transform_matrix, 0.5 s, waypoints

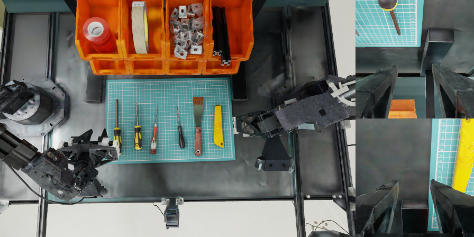R -92 -242 126, 3 -1 -100, -1 100 -1, 34. L -105 220 122, 66 1 -75, -2 100 0, 35. Camera -179 0 798, 17 -3 -99, -1 -100 3
right matrix: -1.000 -0.010 0.026 -0.092 -0.010 1.000 -0.009 -0.242 -0.025 -0.009 -1.000 0.126; gripper: 0.034
left matrix: -0.752 -0.017 0.659 -0.105 -0.015 1.000 0.009 0.220 -0.659 -0.003 -0.752 0.122; gripper: 0.035

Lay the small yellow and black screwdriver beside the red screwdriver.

right matrix: -1.000 -0.008 0.025 -0.092 -0.008 1.000 -0.010 -0.242 -0.024 -0.010 -1.000 0.126
left matrix: -0.740 -0.007 0.672 -0.100 0.006 1.000 0.018 0.245 -0.672 0.018 -0.740 0.124
